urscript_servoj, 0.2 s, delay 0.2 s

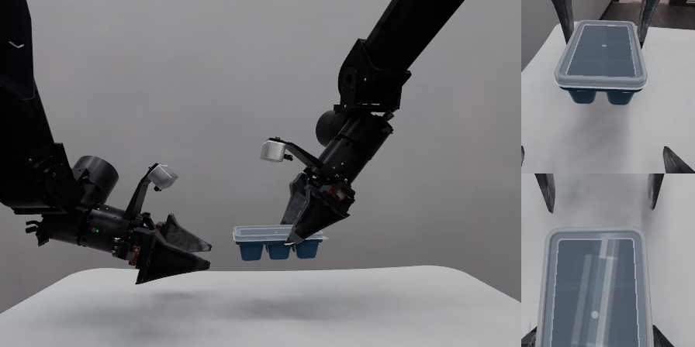R joints 20 132 100 -48 -37 -73, 411 -48 104, -9 62 -78, 99 11 -3, 68. L joints -9 131 63 24 66 43, 401 72 78, 11 -95 -29, -99 -12 2, 88. Camera -38 -10 198, 100 0 -3, 0 -100 -1
servoj([0.3545, 2.2975, 1.7475, -0.8362, -0.6466, -1.2769]) # right
rq_move(58) # right
servoj([-0.1648, 2.2948, 1.0960, 0.4268, 1.1518, 0.7500]) # left
rq_move(0) # left

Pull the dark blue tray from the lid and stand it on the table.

servoj([0.3545, 2.2982, 1.7480, -0.8373, -0.6484, -1.2772]) # right
rq_move(93) # right
servoj([-0.2257, 2.3092, 1.1212, 0.4889, 1.1148, 0.6716]) # left
